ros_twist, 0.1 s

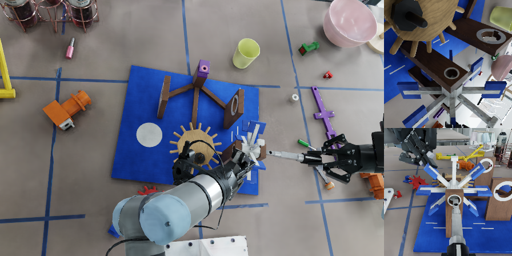R 310 -305 132, 14 85 -50, 99 -16 0, 29. L 289 -94 182, 39 -77 -50, 69 -12 71, 6. Camera 152 199 850, 32 -22 -92, -8 -98 20

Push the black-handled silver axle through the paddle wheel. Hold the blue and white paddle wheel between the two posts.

right_twist: {linear: {x: 0.008, y: 0.061, z: 0.001}, angular: {x: 0.00, y: -0.01, z: 0.03}}
right_gripper: {position: 0.000}
left_twist: {linear: {x: 0.000, y: -0.009, z: 0.014}, angular: {x: 0.00, y: 0.00, z: 0.00}}
left_gripper: {position: 0.000}
